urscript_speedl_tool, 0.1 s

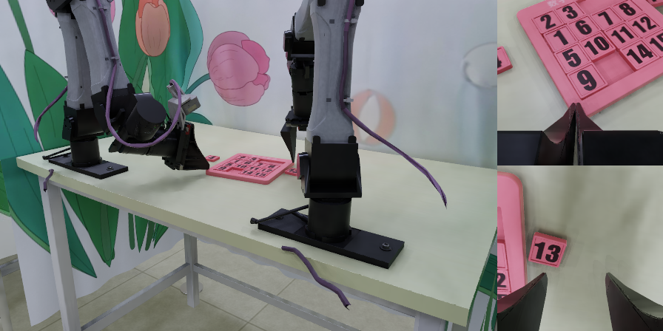R 126 250 864, 12 97 21, 95 -5 -32, 51. L -98 268 869, 80 24 54, 55 2 -83, 0. Camera 295, 0 30 95, 100 0 0

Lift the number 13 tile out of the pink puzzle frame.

speedl(in_tool([0.001, -0.012, 0.000, 0.15, -0.04, -0.62]), a=5) # right
rq_move(106) # right
speedl(in_tool([0.000, 0.000, 0.000, 0.00, 0.00, 0.00]), a=5) # left
rq_move(255) # left
